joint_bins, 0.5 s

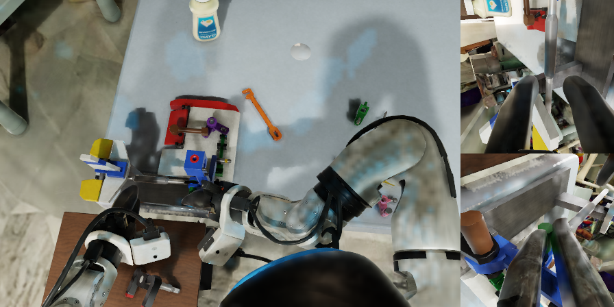R joints -99 -42 108 -38 3 54 2, 266 41 76, 52 57 -63, 30 58 76, 11. L joints -33 87 -52 -33 14 17 3, 296 139 91, 77 -43 -48, -43 22 -88, 19. Camera 111 33 661, 33 -11 -94, -32 -95 0

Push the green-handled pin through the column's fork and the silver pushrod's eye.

128 128 128 129 128 127 128 0 130 134 129 125 125 127 131 64
